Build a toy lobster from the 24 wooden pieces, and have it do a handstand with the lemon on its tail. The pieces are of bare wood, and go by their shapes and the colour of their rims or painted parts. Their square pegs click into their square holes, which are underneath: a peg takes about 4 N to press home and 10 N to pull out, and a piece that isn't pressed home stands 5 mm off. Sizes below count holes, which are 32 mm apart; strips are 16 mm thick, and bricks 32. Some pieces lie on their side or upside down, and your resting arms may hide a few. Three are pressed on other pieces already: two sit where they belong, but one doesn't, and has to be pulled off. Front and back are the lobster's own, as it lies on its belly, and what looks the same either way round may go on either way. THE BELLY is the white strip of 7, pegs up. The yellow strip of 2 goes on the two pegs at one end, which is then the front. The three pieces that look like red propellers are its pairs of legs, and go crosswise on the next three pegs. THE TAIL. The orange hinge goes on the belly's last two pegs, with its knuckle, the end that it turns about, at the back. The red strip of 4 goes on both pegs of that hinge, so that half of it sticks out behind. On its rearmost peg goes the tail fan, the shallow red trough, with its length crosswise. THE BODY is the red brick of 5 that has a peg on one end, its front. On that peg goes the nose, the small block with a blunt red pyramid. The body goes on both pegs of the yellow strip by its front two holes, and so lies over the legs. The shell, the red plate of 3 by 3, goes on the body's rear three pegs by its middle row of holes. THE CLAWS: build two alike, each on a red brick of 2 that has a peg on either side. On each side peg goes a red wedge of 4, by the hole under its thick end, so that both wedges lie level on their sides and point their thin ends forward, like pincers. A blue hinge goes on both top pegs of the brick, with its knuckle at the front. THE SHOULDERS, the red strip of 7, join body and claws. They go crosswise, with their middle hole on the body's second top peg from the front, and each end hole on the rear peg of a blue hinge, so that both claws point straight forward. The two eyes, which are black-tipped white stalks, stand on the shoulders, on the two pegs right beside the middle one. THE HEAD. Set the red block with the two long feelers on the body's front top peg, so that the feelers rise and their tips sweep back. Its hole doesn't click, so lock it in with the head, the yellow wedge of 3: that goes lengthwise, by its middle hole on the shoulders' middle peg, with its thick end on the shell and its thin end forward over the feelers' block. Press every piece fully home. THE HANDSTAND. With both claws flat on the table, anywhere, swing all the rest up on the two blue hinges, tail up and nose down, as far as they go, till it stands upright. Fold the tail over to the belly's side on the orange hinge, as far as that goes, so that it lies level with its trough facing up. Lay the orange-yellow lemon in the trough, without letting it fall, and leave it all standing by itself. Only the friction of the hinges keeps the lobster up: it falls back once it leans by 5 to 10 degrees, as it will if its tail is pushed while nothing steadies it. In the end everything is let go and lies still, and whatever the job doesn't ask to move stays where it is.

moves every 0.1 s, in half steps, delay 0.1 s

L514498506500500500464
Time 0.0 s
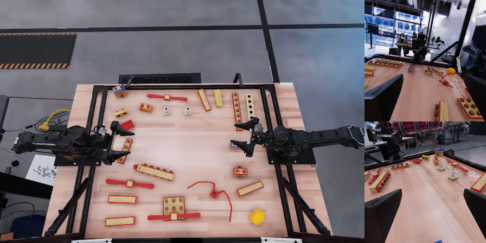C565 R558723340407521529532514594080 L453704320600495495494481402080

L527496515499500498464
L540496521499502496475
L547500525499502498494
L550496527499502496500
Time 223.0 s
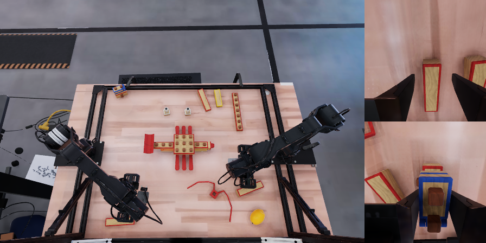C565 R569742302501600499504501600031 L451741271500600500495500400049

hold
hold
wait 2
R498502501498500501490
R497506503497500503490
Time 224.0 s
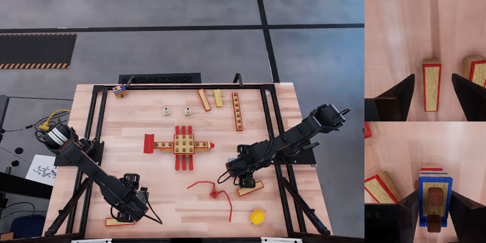C565 R569744303499600499505502600031 L451741271500600500495500400049

R500508500
R500508500
R502510499
R500510500
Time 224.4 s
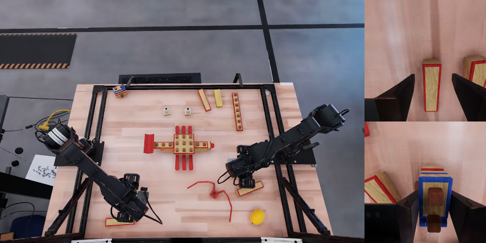C565 R569745303499600498505502600031 L451741271500600500495500400049

R500508500
R501508502
R502510501501500498490
R502512501
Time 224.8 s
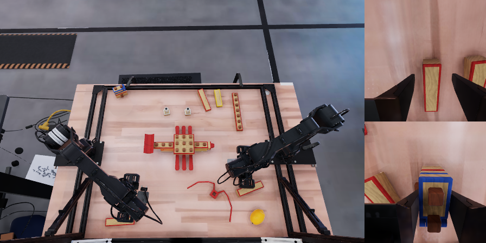C565 R569746303499600498505502600031 L451741271500600500495500400049

R502510501
R505508503501500496490
R504510501
R500500500500500500490
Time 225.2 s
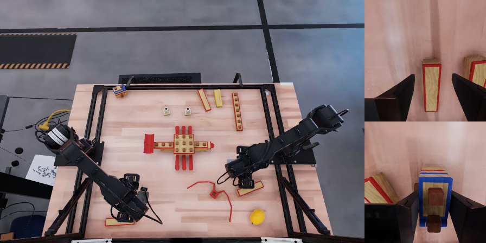C565 R569747303500600498505502600031 L451741271500600500495500400049

R500500500
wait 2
L499510498501500502500
L499520498
L499526498
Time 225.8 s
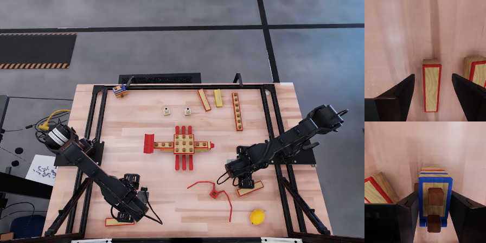C565 R569747303500600499505501600031 L451742271500600500495500400049

L498526499
L499524498
L500524500
L500516500
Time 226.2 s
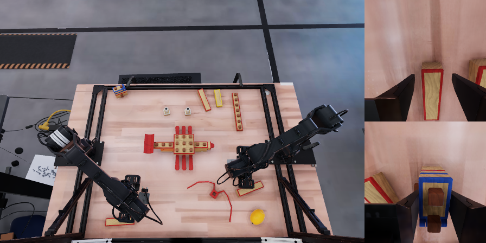C565 R569747303500600499505501600031 L451747270500600500495500400049

L500512500
L502512499
L502512499
L500510500
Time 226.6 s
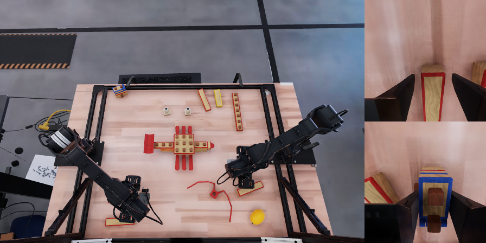C565 R569747303500600499505501600031 L451749270500600500495500400049

L500510500
L500512500
L500512500
L500506500
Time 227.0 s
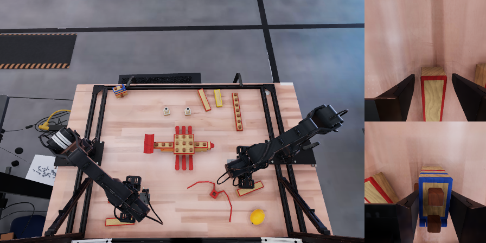C565 R569747303500600499505501600031 L451751270500600500495500400049

hold
L500500500501500502460
L500500500501500502460
L500500500500500500463
